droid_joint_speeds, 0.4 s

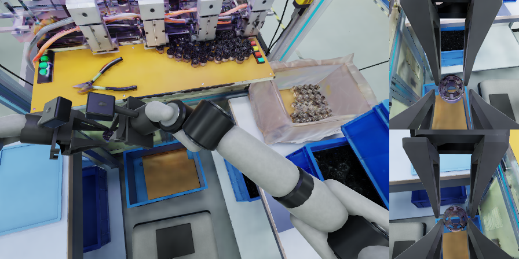R joints -22 29 -38 -115 5 38 -53, 440 83 253, 4 78 -62, 100 -5 0, 24. L joints -33 57 -45 -96 30 -6 -63, 441 111 247, -4 -84 -53, -100 5 0, 35. Camera 268 -40 652, 37 -14 -92, -16 -98 9

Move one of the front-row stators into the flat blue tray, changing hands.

[0.00, 0.00, 0.00, 0.00, 0.00, 0.00, 0.00, 0.78, 0.00, 0.00, -0.01, -0.01, -0.01, 0.01, 0.01, 0.78]
